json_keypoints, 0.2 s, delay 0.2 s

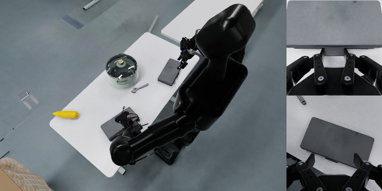R 316 -296 128, 33 22 -92, 55 -83 0, 86. L 276 318 53, 34 -7 -94, -20 -98 0, 49. Camera -53 507 1113, 34 -37 -86, -75 -66 -1
{"right": {"points": [276.2, -323.1, 238.0, 287.0, -252.4, 128.1, 345.5, -340.4, 128.1]}, "left": {"points": [235.4, 326.2, 165.4, 268.9, 284.3, 52.6, 282.5, 351.9, 52.7]}}

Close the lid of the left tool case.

{"right": {"points": [276.0, -323.3, 238.1, 286.8, -251.9, 128.4, 345.7, -340.8, 128.2]}, "left": {"points": [234.7, 326.6, 148.5, 267.1, 285.9, 35.4, 280.3, 351.1, 35.3]}}
